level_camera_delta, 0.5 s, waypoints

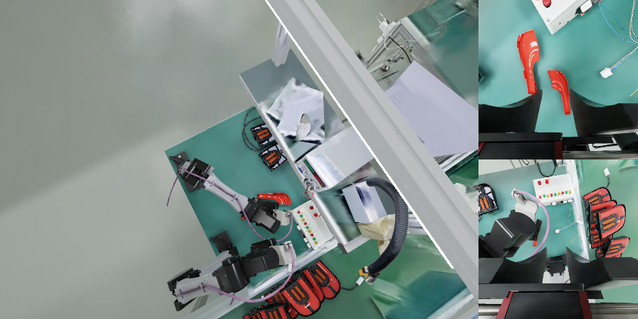R 110 946 -120, 63 76 18, 31 -3 -95, 41. L 130 1168 19, 52 85 4, -8 9 -99, 60. Camera 1252, 0 97 23, 100 0 0

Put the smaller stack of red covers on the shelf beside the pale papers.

R494466484491491480501 L438502480491482449501
